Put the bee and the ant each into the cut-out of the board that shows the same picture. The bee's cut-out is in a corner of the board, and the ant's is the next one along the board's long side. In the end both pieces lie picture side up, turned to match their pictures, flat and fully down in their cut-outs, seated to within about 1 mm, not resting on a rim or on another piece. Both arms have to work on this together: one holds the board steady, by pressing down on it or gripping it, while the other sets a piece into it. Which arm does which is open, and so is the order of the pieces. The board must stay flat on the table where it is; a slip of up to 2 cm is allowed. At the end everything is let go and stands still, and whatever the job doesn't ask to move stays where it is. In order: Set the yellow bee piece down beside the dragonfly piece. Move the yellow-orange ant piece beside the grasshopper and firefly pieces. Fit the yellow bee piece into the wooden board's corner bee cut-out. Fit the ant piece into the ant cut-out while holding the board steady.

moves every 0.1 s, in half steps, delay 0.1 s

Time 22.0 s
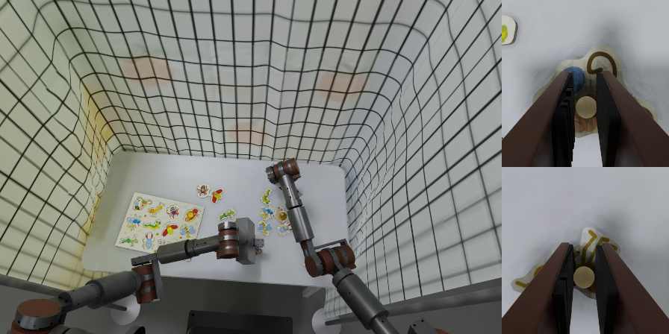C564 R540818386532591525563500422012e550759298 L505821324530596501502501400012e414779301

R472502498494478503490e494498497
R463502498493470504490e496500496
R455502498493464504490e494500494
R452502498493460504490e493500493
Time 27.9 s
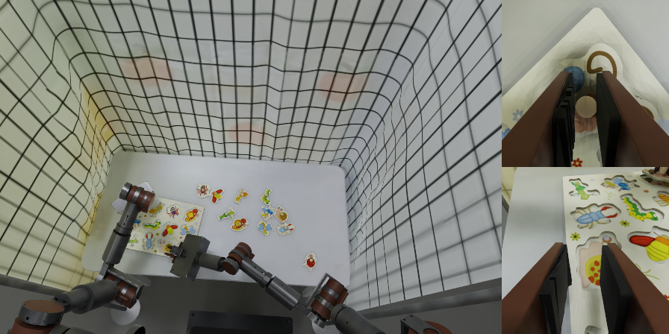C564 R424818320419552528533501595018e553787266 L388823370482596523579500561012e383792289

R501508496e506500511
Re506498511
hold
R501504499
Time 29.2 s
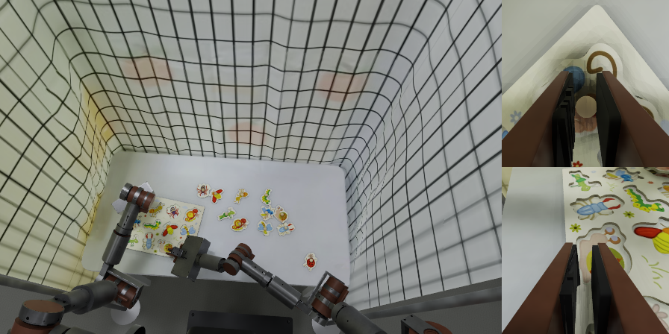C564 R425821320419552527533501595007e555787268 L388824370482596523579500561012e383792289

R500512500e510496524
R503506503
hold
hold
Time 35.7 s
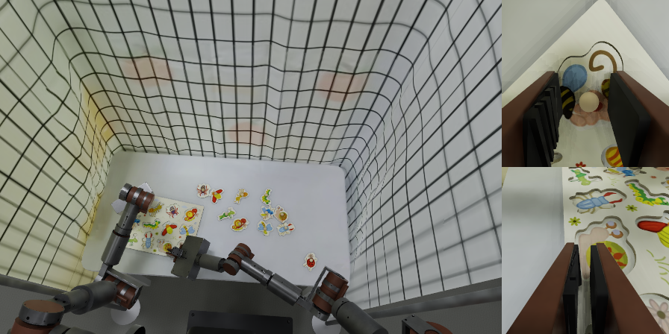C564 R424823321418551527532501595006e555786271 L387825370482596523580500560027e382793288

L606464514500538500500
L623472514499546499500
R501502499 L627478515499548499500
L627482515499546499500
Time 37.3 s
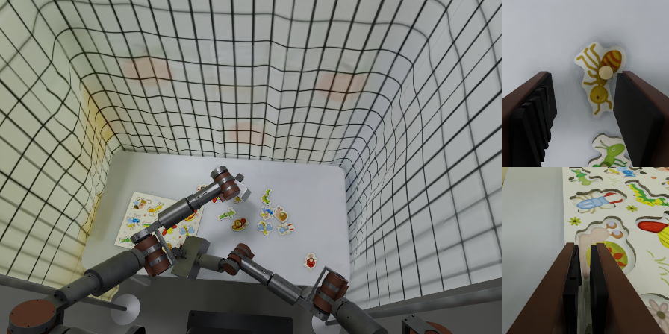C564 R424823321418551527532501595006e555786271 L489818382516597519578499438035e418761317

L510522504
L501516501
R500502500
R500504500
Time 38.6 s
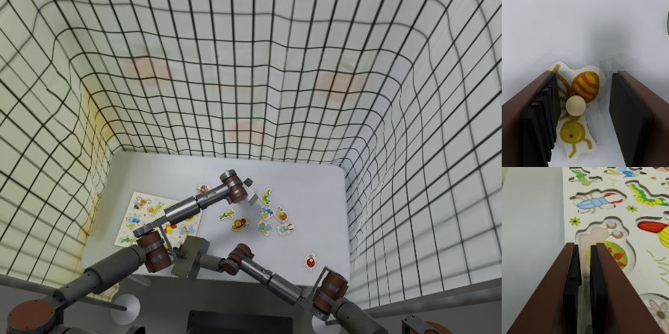C564 R424823321418551527532501595006e555786271 L494826381517597518575499434029e421756320

L499504501
L500502500
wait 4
L501498496
L504496490
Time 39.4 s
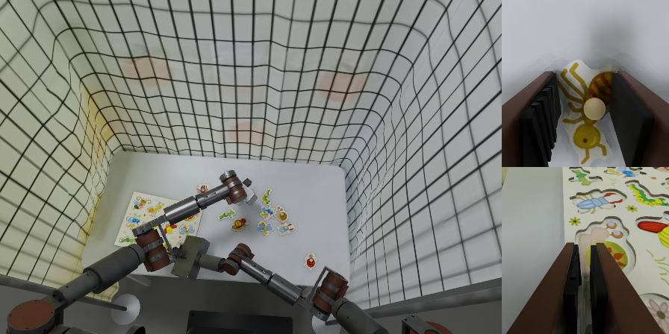C564 R424823321418551527532501595006e555786271 L494827382517597518575500434029e420755320

L504498493
L500504497
R500504500 Le490492510
Le492490511
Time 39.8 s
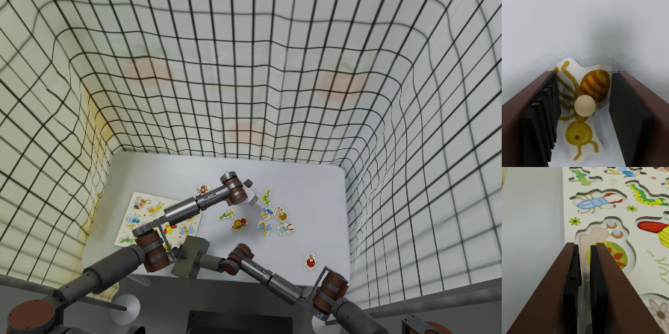C564 R424823321418551527532501595006e555786271 L494827380517597518575499434029e420756320

L497498503
hold
hold
hold
L500500500500500500471
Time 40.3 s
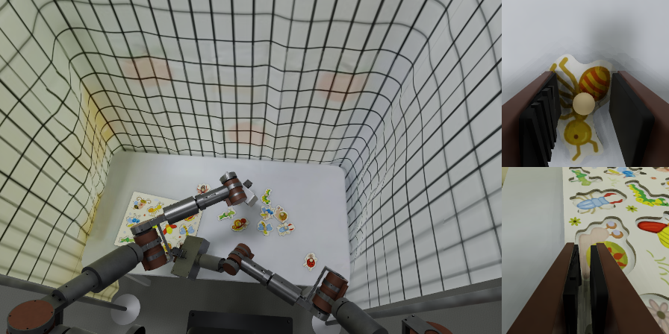C564 R423823321418550527532501595006e555786271 L494828380516597518575500434029e419755321

L500500500500500500471
L500500500500500500489
L500500500500500500489
L500500500500500500489
L500484500
L500468500
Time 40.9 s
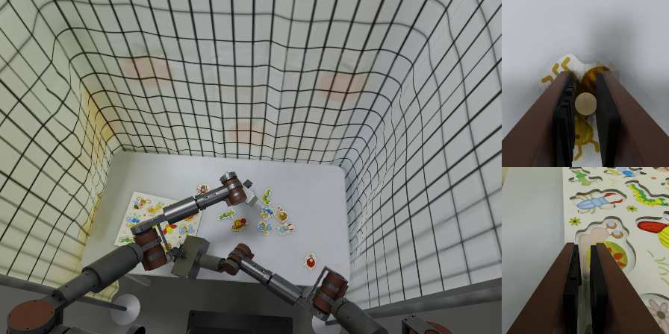C564 R423823321418550527532501595006e555786271 L494827380517597518575500434012e419755321

L501468501
R501502499 L501472501
L501484501
L501496501
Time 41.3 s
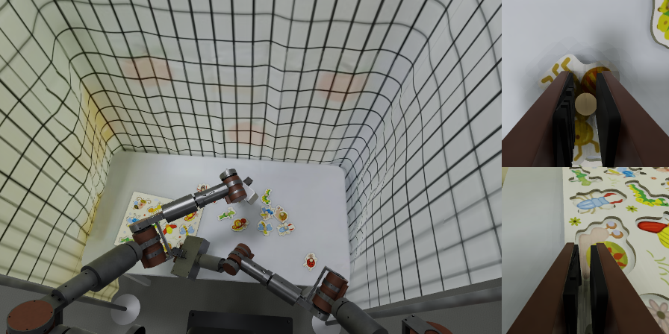C564 R423823321418550527532501595006e555786271 L494821380517597518575500433012e418753323

hold
hold
L486496497500486500490
L472494495500474500490
L450492491500456500490
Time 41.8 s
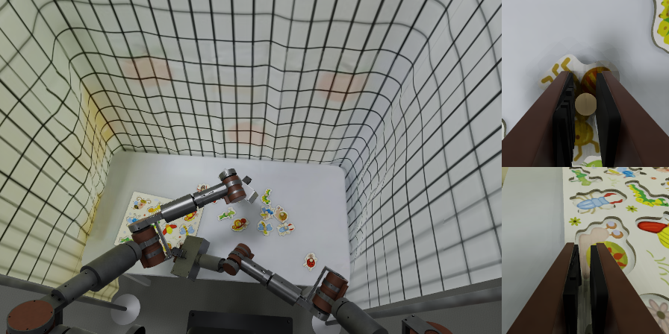C564 R423823321418550527532500595006e555786271 L492819380515597520580500440012e417755322

L433486488500438500490
L426486487500432500490
L423488487500430500490e466530492
L425490485501430499490e470526490
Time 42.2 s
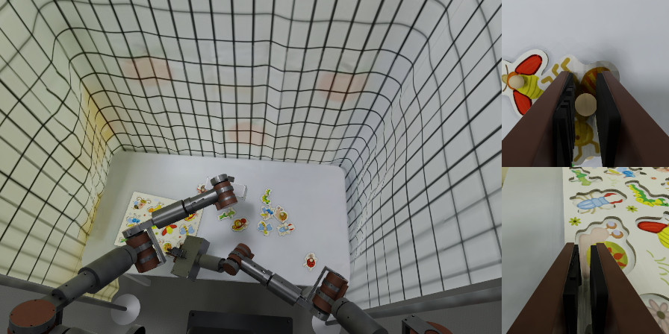C564 R423823321418550527532500595006e555786271 L478816378504597524599500484012e410762320

L422492485500430500490
L423494484500430500490
L425494485500430500490
L423498484500430500490
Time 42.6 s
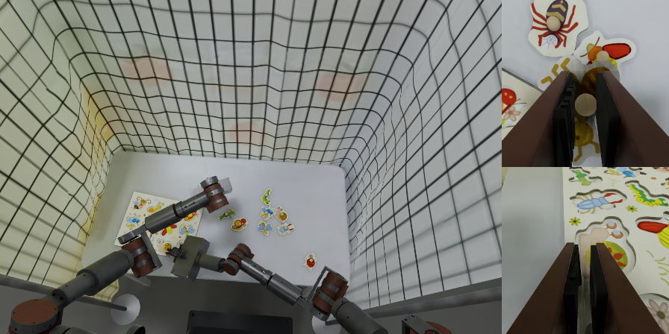C564 R423823321418550527532500595006e555786271 L460814375490597523592500539012e406768317

L423498484500430500490
L423502484499430499490
L423502487499428499490
L423504484500428500490
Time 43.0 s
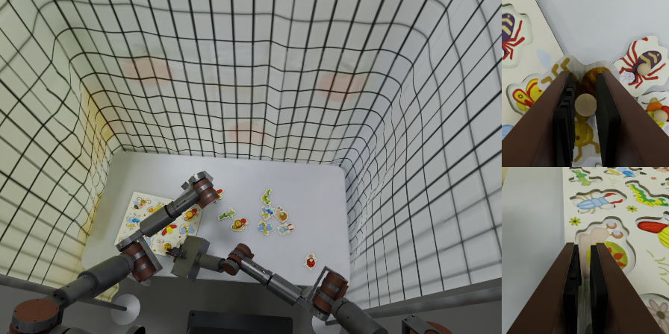C564 R423823321418550527532500595006e555786271 L442814372480597514556500583012e404773313

R500504500 L425504483500430500490
R501504501 L426508484500430500490e479512493
L425508485500428500490e477510495
L422510485500428500490
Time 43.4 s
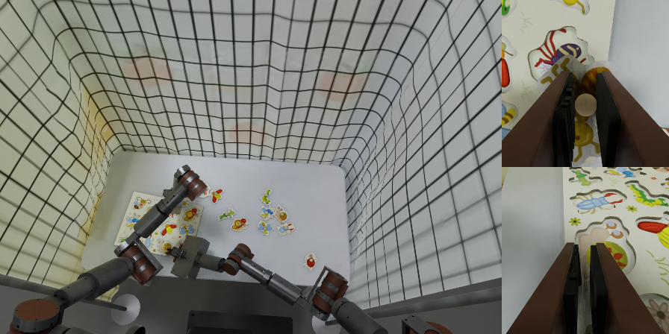C564 R423823321418550527532501595006e555786271 L426815368475597502503499600012e402776310

L423512484500428497490
L429512484499434499490
L435514487500440500490
L450520491500454500490
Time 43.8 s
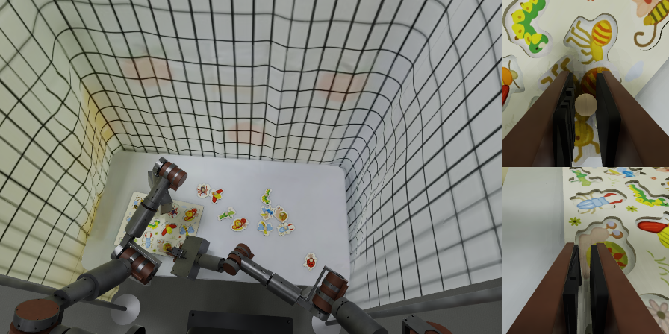C564 R423823321418550527532501595006e555786271 L411817365478597490457500590012e399778308

L460524492499464499490
L480526495500480500490e518506484
L496528499e528506483
L503516497
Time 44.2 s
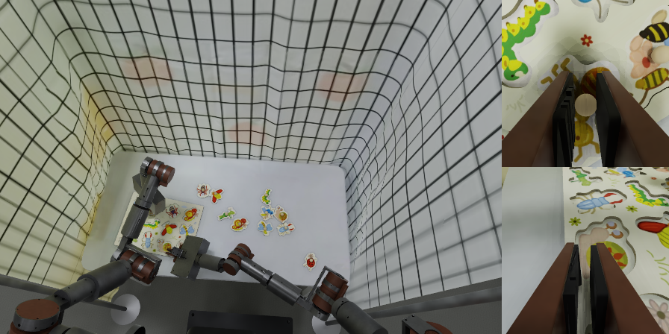C564 R423823321418550527532501595006e555786271 L402822364481597485433499574012e399780305

L501504499
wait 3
R501504499
R501504499
hold
L499502499
L499504499
L496504499
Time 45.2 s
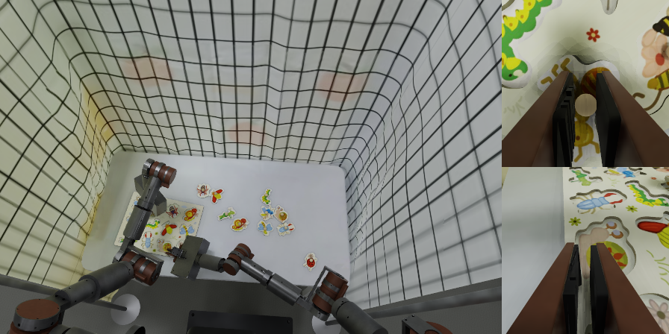C564 R423823321418550527532501595006e555786271 L402824363481597484433499575012e400780304

L496502499500502500490
L499504499e513500496
L500506500e516498496
L503504500
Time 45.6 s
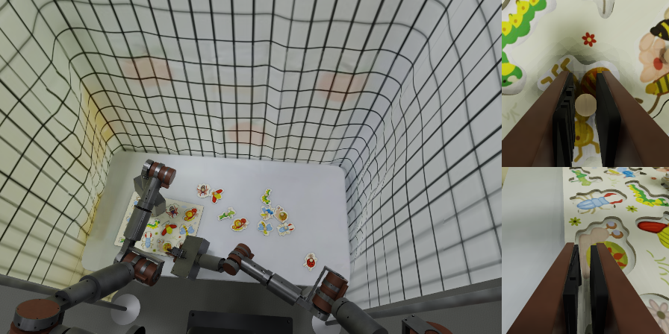C564 R423823321418550527532501595006e555786271 L401825363481597485434499575012e401781303

L500504500
L500504500
L500504500
L499504499
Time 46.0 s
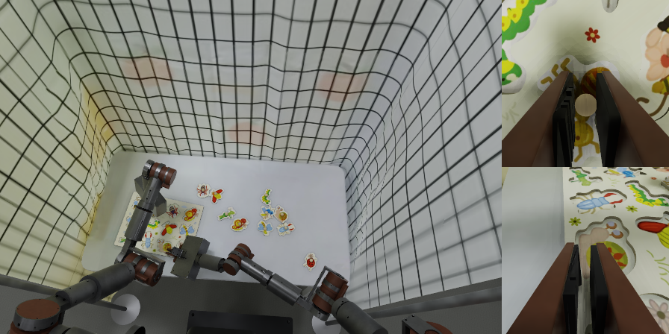C564 R423823321418550527532501595006e555786271 L402826363481597484434499575012e402781303

L499504499
L500506500
L500506500
hold
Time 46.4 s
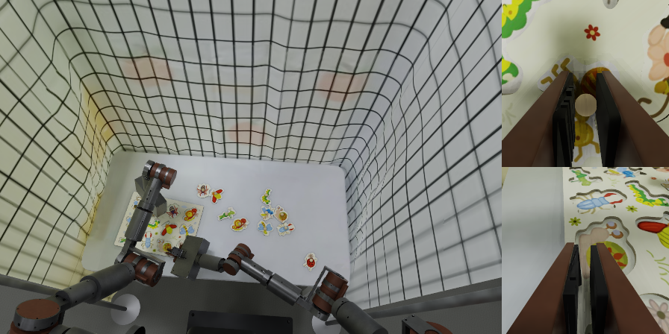C564 R423823321418550527532501595006e555786271 L402826363481597485434499575012e402781303

L500502500
L500500500
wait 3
L500500500500500500516
L500500500500500500516
L500500500500500500506
hold
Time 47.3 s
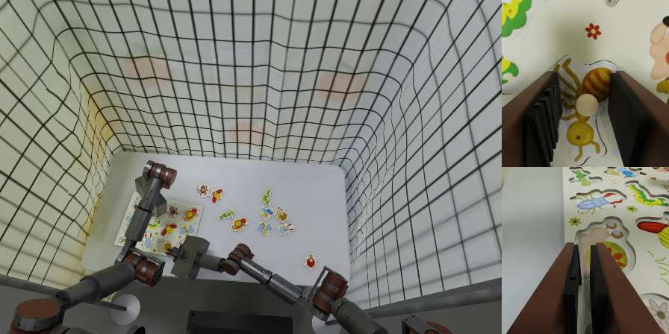C564 R423823321418550527532501595006e555786271 L402827363481597485434499575027e402781303

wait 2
R503486500 L500478500
R503470500 L500456500
R506458500497504497500 L501442501500500500516
R508448500497506494500 L501436501500500500516
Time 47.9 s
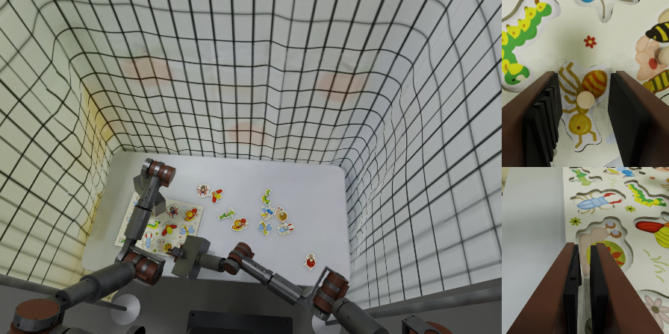C564 R425821320420553527533501595006e556786271 L401821363481597484434500575034e402780304

R507460501499504496500e504494518 L501454504501500499510
R506476500497502497500e507494524 L500474503501500499506e514490505
R504488501 L500488500e514496500
R500496500
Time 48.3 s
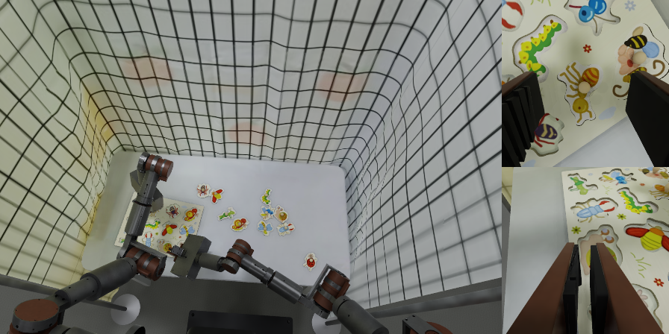C564 R427816320422556528535502594006e556785273 L401813363481597484434500575050e404777307

hold
hold
hold
hold
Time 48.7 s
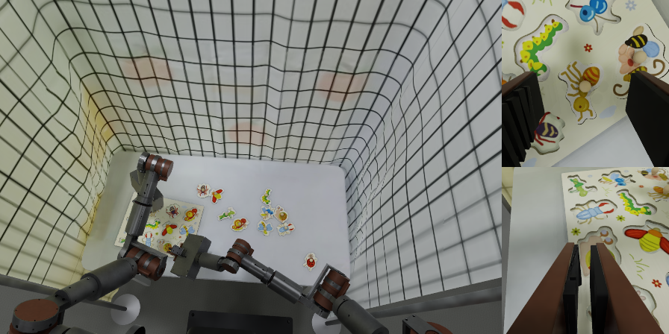C564 R427815320422556528535502594006e556785273 L402812363481597484434500575050e405777307

hold
hold
hold
hold
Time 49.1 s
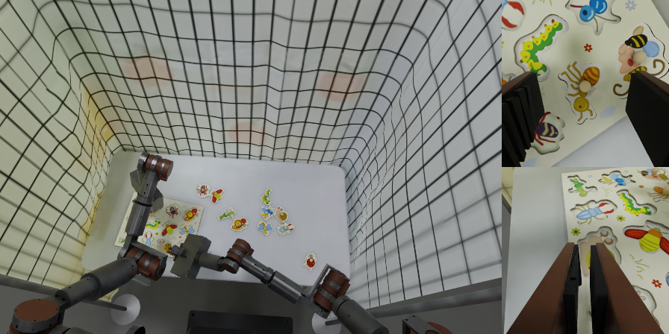C564 R427815320422556528535502594006e556785273 L402812363482597484434500575050e405777307

hold
hold
hold
hold
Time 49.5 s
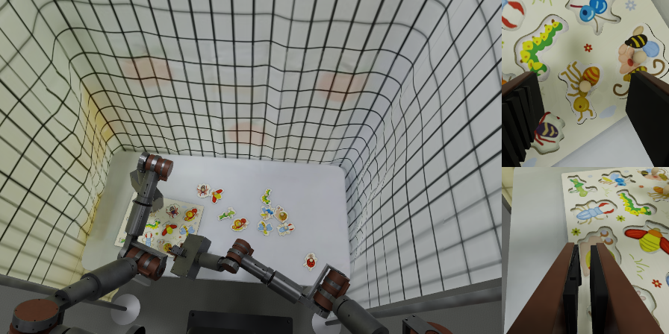C564 R427815320422556528535502594006e556785273 L402812363482597484434500575050e405777307

done
